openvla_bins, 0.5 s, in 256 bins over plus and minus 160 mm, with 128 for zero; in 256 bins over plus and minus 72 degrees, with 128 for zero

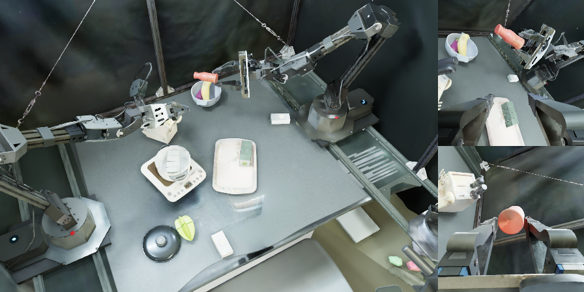R -10 -223 1163, -100 6 8, -9 -85 -53, 32. L -115 -106 1078, 70 -29 65, 64 -14 -75, 46. Camera 1005, 0 -63 -78

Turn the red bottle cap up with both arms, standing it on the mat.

127 131 105 142 110 135 0 134 108 123 144 138 119 189
